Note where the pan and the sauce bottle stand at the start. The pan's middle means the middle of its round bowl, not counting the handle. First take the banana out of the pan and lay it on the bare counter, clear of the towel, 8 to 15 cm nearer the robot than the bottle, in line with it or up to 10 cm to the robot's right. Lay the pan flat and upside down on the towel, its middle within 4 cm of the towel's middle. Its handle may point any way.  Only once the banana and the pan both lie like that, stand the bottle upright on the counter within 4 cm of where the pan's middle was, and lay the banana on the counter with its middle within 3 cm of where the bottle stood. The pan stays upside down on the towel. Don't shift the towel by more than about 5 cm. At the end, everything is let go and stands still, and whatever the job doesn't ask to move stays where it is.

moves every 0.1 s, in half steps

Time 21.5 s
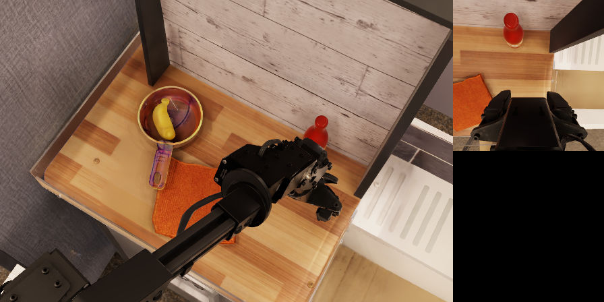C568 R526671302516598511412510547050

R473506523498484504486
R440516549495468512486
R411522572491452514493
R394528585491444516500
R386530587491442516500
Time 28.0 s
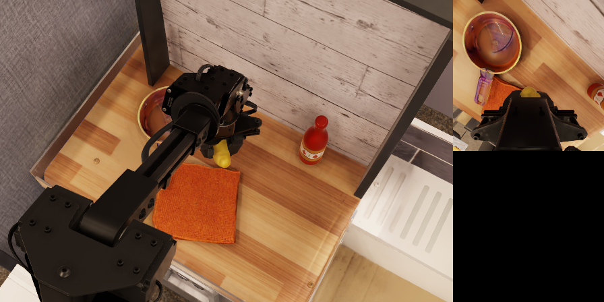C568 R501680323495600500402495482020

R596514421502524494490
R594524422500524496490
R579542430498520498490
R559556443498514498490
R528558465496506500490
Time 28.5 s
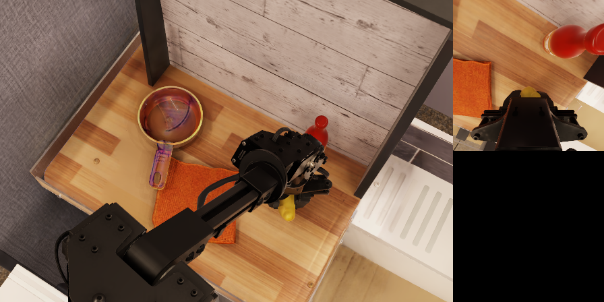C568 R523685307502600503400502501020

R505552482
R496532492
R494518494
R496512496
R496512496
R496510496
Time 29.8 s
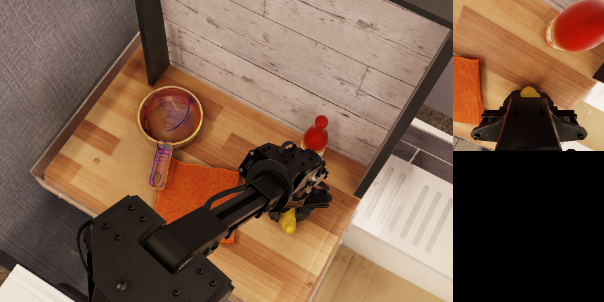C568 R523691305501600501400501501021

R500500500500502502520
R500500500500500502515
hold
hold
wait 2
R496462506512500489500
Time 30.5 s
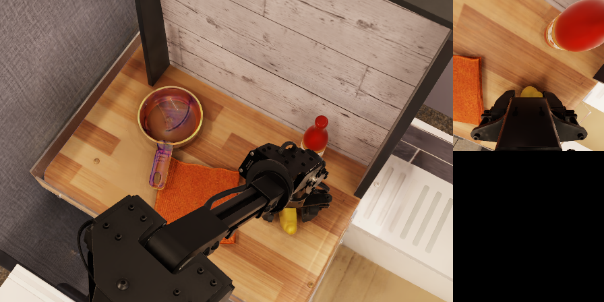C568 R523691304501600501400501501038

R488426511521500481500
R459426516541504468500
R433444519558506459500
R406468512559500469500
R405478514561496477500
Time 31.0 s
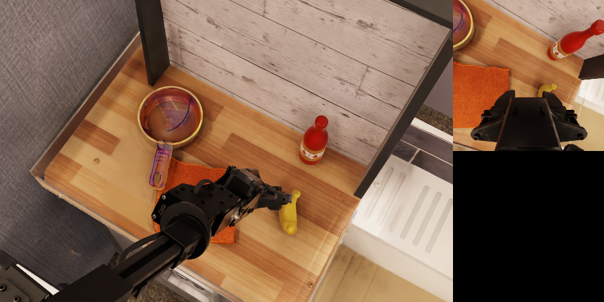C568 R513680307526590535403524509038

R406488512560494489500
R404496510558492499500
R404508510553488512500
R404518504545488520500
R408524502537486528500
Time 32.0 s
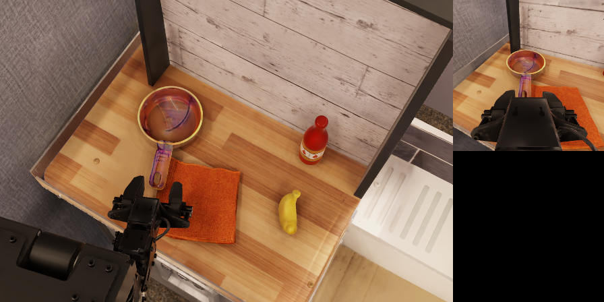C568 R482682311511548587401501513038

R492500498
R492500498
R494500500
hold
hold
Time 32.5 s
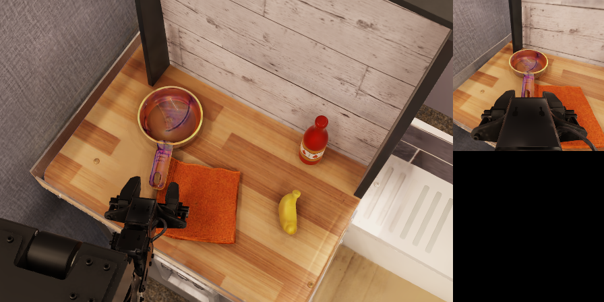C568 R481682311510548587401500512038

hold
hold
R505508524510500498510
R510518550520500493510
R510530546512500495506
R506530534
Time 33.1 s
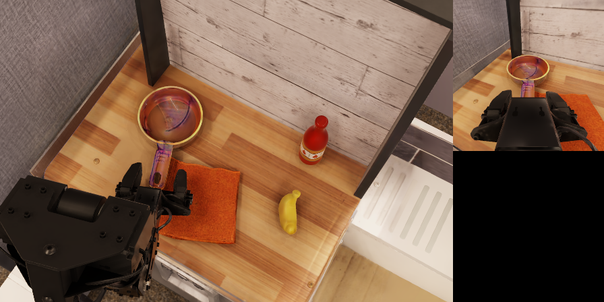C568 R482685317510540591401499512048

R503516518
R500504510
R502500506
R502500506
R502498506
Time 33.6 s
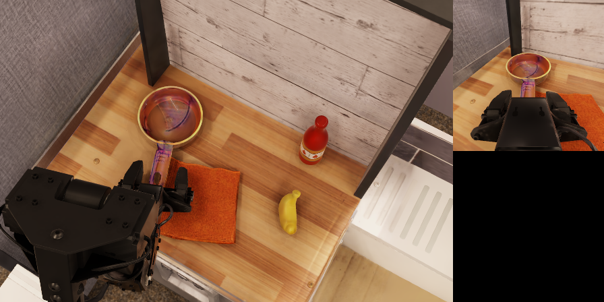C568 R482687319510541591401499512048

R502498506
R502498504
hold
hold
hold
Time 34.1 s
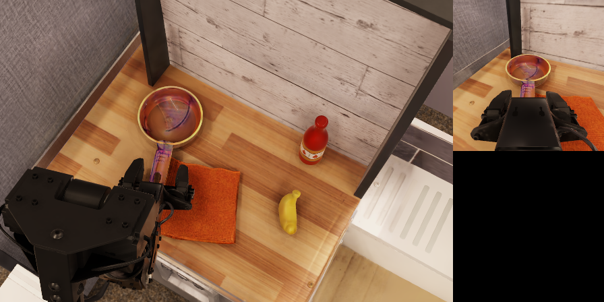C568 R482686319510540591401500512048

R500500500500500500460
R502500500500500500460
R500500500500500500467
R500500500500500500481
R502500500500500500481
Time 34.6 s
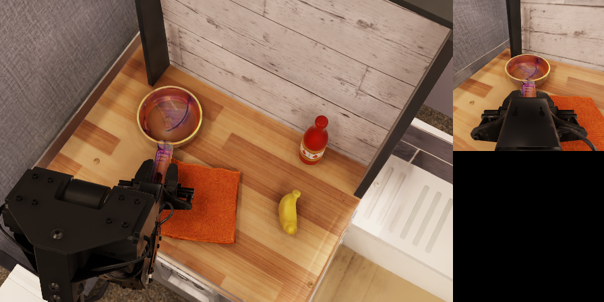C568 R482686319510540591401500512021

R500500500500500500481
R504484494498502500490
R504466490496500502490
R506454492
R508450494
R508468494
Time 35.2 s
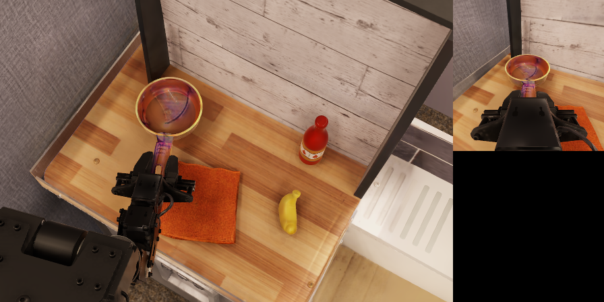C568 R482679319510541590401501511021

R504488494
R502500492
R502502492
R502500494
R502502494
R502500496
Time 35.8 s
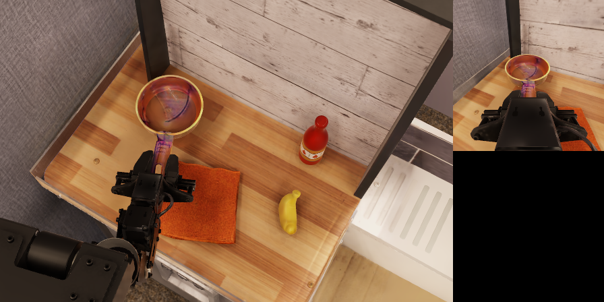C568 R483678319511541591401500511021

R502500496
hold
hold
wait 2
R512476495492520510490
R522452489485538523490
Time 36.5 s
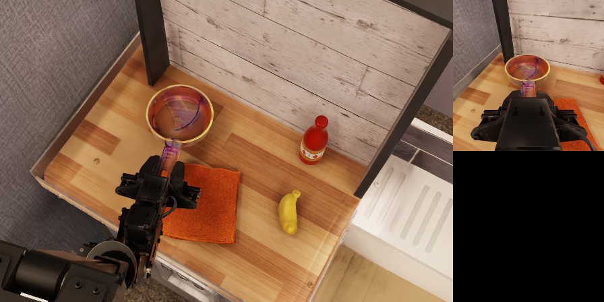C568 R486677316518549585403495523021

R524430489494544534490
R522428489496546542490
R526436491494548552490
R526442491495548560490
R532456489491548562490
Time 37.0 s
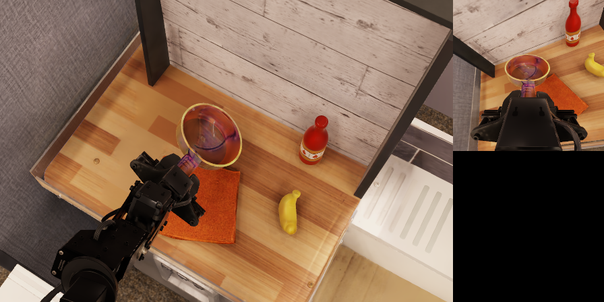C568 R490666310521573565435461565021

R532464489493548566490
R534476488491544566490
R535488486487544571490
R537492488489542575490
R537496486492540576490
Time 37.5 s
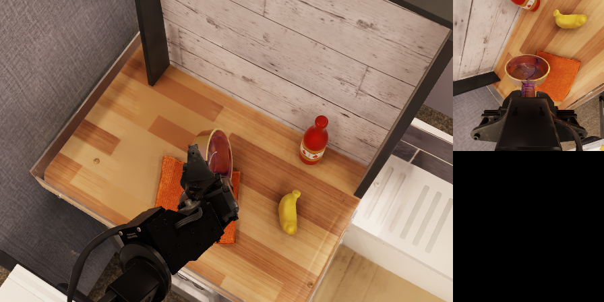C568 R495662305489584553497446584021

R539496486496538576490
R537496486498536578490
R534506488498530580490
R532514491500526582490
R524530495498522584490
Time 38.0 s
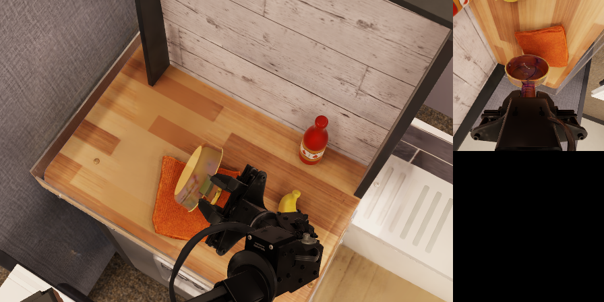C568 R500663302446561559551468580021

R518544497496516586490
R516556495493512570490
R522562491490510551490
R527564485485506515490
R529570479479502485490
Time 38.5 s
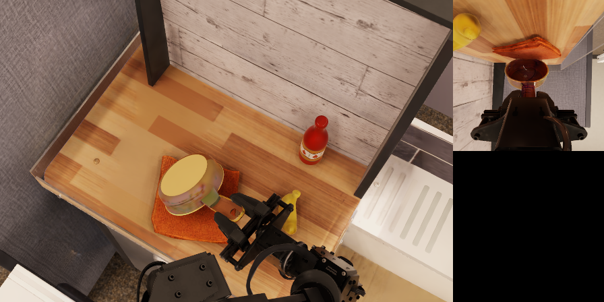C568 R504673300431538561566498575021

R527570479479498475490
R523562485481498479490
R516556489483498481490
R510552494487498483490
R506534498493496486490
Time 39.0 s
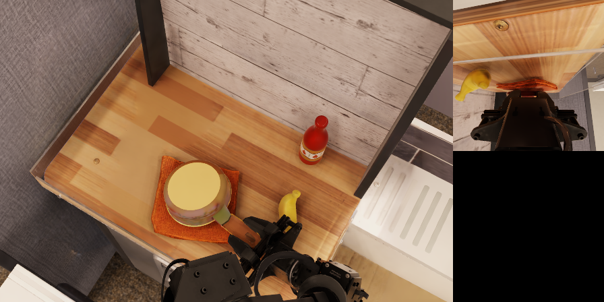C568 R508685296437555555566500575021

R502518500496496494490
R502512502498498494490
R502512502498498494490
R502512500
R502512500
R502510500
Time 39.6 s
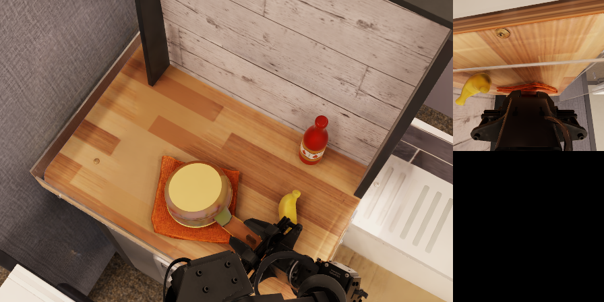C568 R508686296438557555566500575021

R502506502
hold
hold
hold
hold
hold
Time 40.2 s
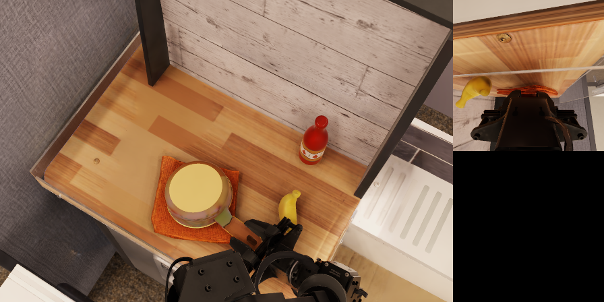C568 R509687296439558554566499575021

R500500500500498500519
R500500500500498500519
R498498500502500502514
R500494502
R500494502
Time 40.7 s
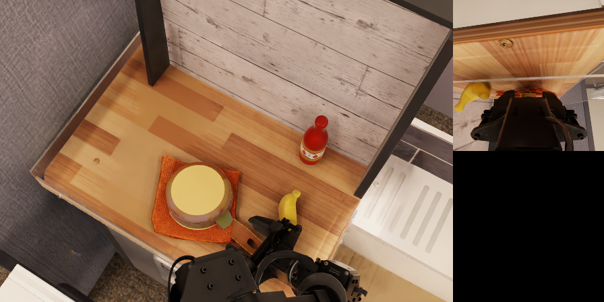C568 R509688296439559553565499576038

R500496500
hold
R508464498507502488500
R516432495513502473500
R522428507516484453500
R523440517515468439500
R521452523513460435500
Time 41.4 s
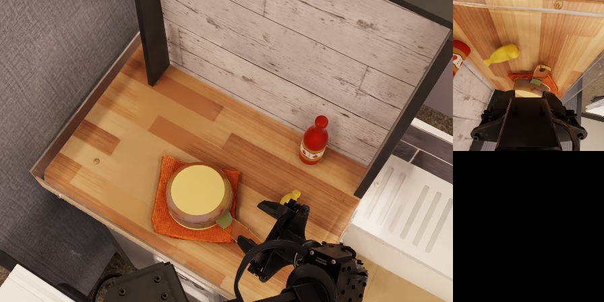C568 R513676297453571551548472583038

R517458529513456437500
R515464529511454441500
R515466527509454442500
R515464529507454442500
R515464531507452442500
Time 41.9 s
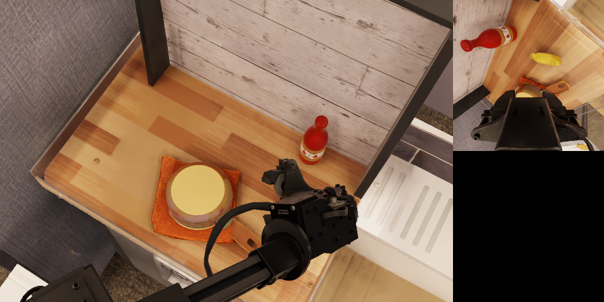C568 R517668304476588542489455588038

R518464537507450444500
R520468537506450446500
R522474541506450446500
R522482543502450448500
R528488553500448448500
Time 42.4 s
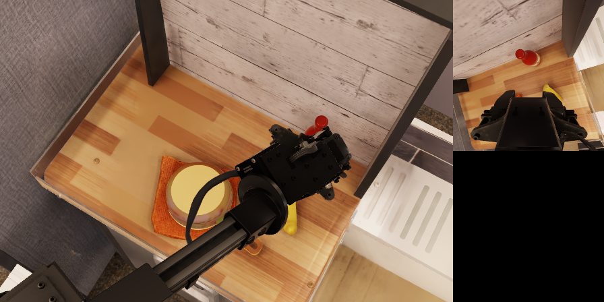C568 R524661313503592539432473568038

R533494557498448450500
R533506557494454458500
R531516557492460464500
R518514535497478480500
R503510512500494496500
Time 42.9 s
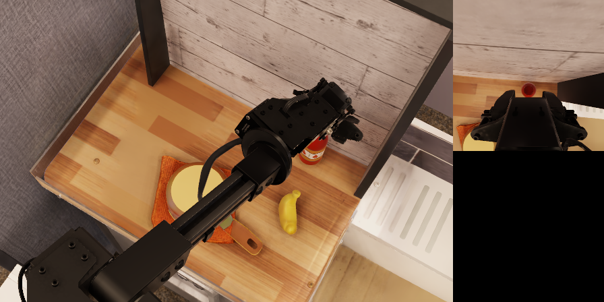C568 R531661324518590539410500543038

hold
hold
hold
R502520510
R507540516500502502500
R505546516
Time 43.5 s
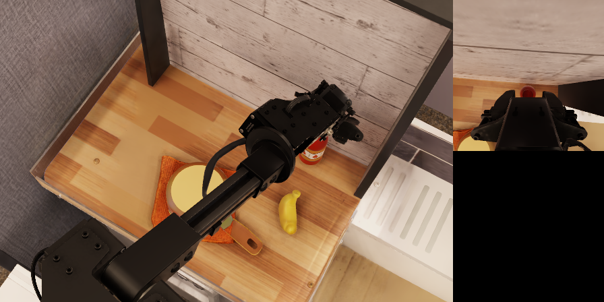C568 R532666326519590539410500543038

R505538516
R500518510
R498506504
R498500504
hold
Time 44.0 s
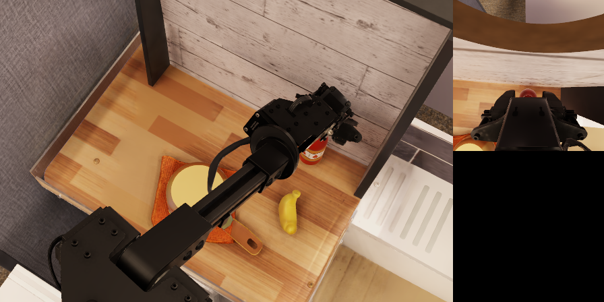C568 R533670327518591538409500542038

R498500502502500500463
R500500502502500500463
R500500502500500500478
R500500500500500500486
R500500500500500502486
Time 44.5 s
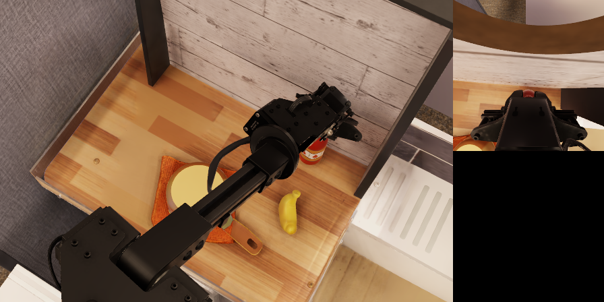C568 R533669327518590539409500542015

R500500500500500500486
R498482498
R494466498
R492458500
R494456502
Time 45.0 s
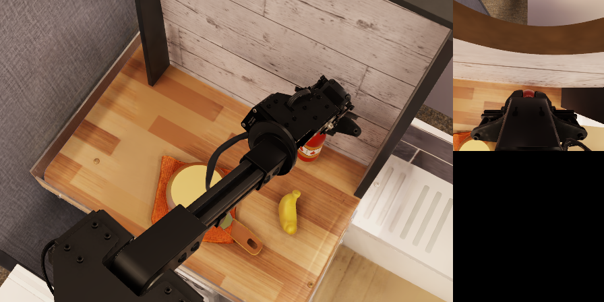C568 R532666328517591539409499542015

R498472500
R500484498
R500490498
R500492498
R500492498
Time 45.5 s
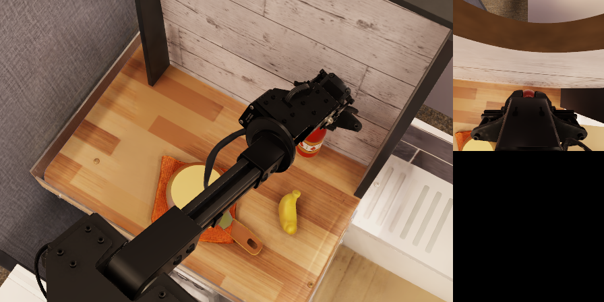C568 R532664328517590539409499542015

R500492498
R500494498
hold
hold
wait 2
R472502505498498502490
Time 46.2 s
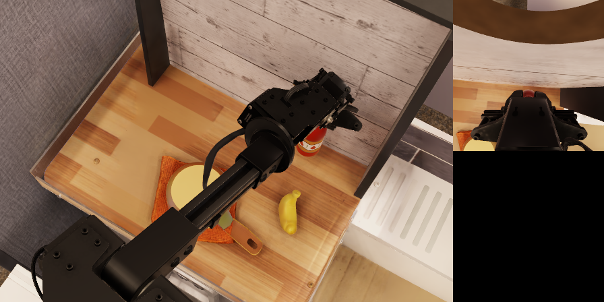C568 R531662328518590539410499543015

R441504513498492502490
R407502522498484500490
R385504525496480500490
R379502530500476500490
R377500530502476500490
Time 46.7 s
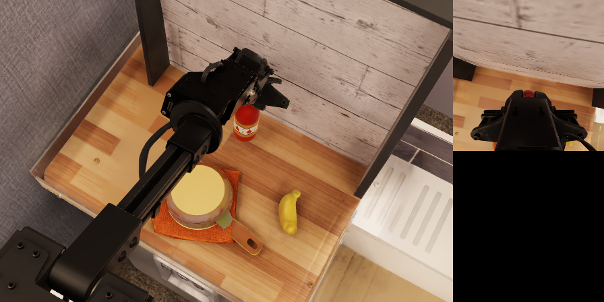C568 R508662334512591540405499531015

R379502528502476498490
R381502528502474498490
R403526521500480500490
R427546515498486500490
R460552504496494500490
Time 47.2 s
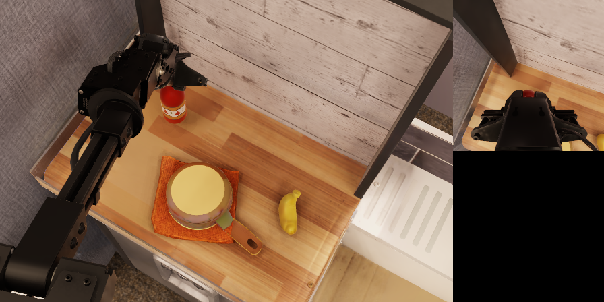C568 R485664340506590544401499516015

R484546497
R498530496
R500516496
R500512498
R500510498
R500512498
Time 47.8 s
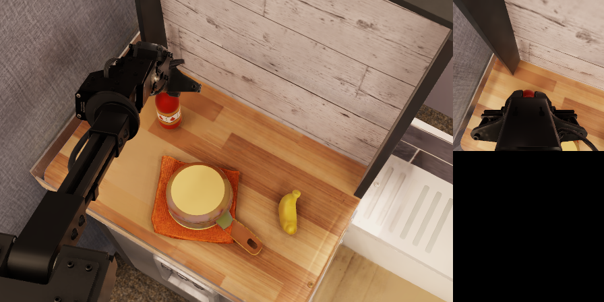C568 R484668340506590543401499516015

R500512498
R500510496
R500506498
hold
hold
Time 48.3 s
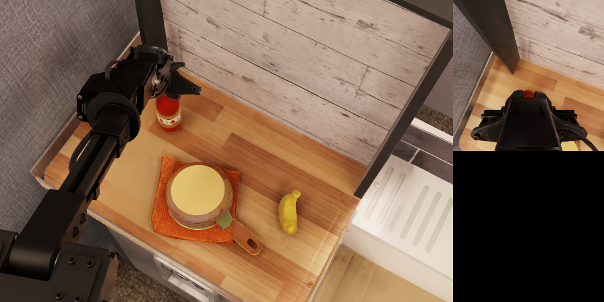C568 R484669339506590542401499516015

hold
R500500500500500500524
R500500500500500500524
R500500500500500500518
hold
hold
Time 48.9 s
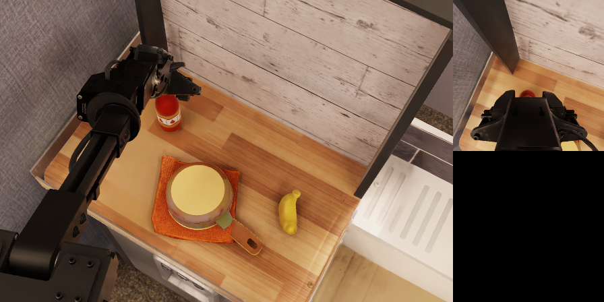C568 R484669339506590543401499516038

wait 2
R501484474
R502468448502502500500
R529476429498498496500
R556492421492494494500
R587518424486498497500
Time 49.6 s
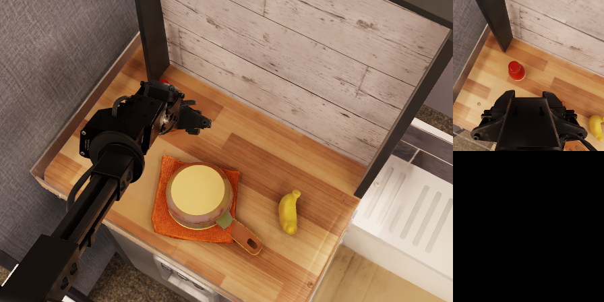C568 R489669325507592538401504510038

R597532431484498497500
R601536435484498499500
R601534435486500501500
R603536437488502503500
R603534439490502502500
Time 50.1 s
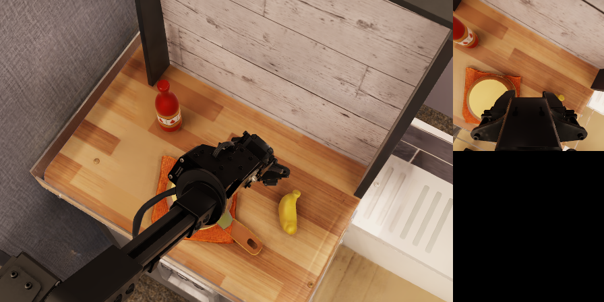C568 R510676312508595529400508503038

R590528446492502502500
R574522455
R543510476
R522502489
R510496500
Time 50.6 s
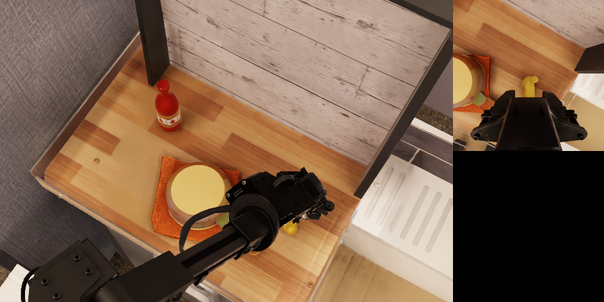C568 R523682303507597524400507504038

R506496500
R508496500
R506496500
R504498498
hold
hold
